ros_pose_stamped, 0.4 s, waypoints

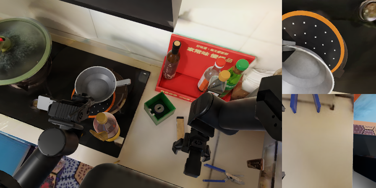R 288 -127 57, -27 -10 -96, -6 99 -9, 95. L 346 309 109, 48 6 -88, 87 11 48, 4. Camera 148 22 886, 36 13 -93, 34 -94 0
right_pose: {position: {x: 0.2877, y: -0.1268, z: 0.0573}, orientation: {x: 0.024, y: -0.989, z: 0.049, w: 0.135}}
right_gripper: {position: 0.0946}
left_pose: {position: {x: 0.3462, y: 0.3094, z: 0.1091}, orientation: {x: 0.639, y: 0.727, z: 0.187, w: 0.165}}
left_gripper: {position: 0.0040}

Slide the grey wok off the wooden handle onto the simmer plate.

right_pose: {position: {x: 0.2724, y: -0.1571, z: 0.0556}, orientation: {x: 0.338, y: -0.922, z: 0.113, w: 0.151}}
right_gripper: {position: 0.0950}
left_pose: {position: {x: 0.3483, y: 0.3088, z: 0.1120}, orientation: {x: 0.639, y: 0.726, z: 0.190, w: 0.168}}
left_gripper: {position: 0.0000}
